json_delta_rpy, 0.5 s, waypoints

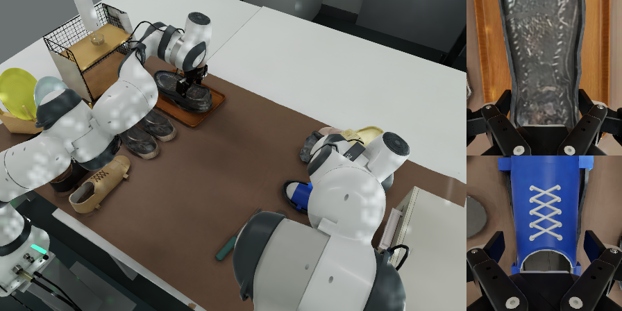R 584 -375 54, -2 21 -98, 100 0 -2, 87. L 748 279 74, 3 22 -97, 99 -12 0, 84. Camera -6 -375 965, 51 31 -80, 52 -85 1

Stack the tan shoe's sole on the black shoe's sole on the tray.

{"right": {"position": {"x": 0.5, "y": 1.1, "z": -20.4}, "rotation": {"roll": -0.2, "pitch": -1.1, "yaw": 0.8}}, "left": {"position": {"x": -2.2, "y": -2.3, "z": -3.6}, "rotation": {"roll": -0.7, "pitch": 0.1, "yaw": 0.0}, "grip": 0.50}}
